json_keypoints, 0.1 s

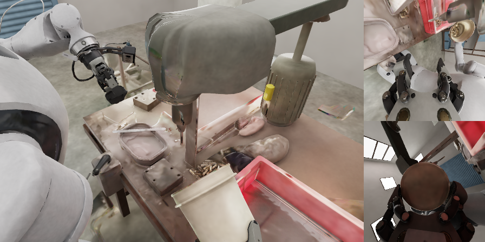R 225 -395 245, 74 67 10, -38 54 -75, 112. L 305 45 294, 3 -78 -63, -28 -61 74, 62. Camera 13 -484 687, 55 53 -64, 69 -72 0
{"right": {"points": [136.5, -474.7, 232.9, 250.2, -430.3, 295.1, 200.0, -359.3, 195.2]}, "left": {"points": [300.8, 138.3, 369.7, 293.6, 20.2, 324.3, 316.4, 70.1, 264.0]}}

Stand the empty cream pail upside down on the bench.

{"right": {"points": [147.8, -504.7, 235.4, 259.7, -460.5, 295.4, 222.9, -399.9, 197.0]}, "left": {"points": [300.8, 138.1, 369.8, 293.5, 19.9, 324.7, 316.5, 70.0, 264.0]}}
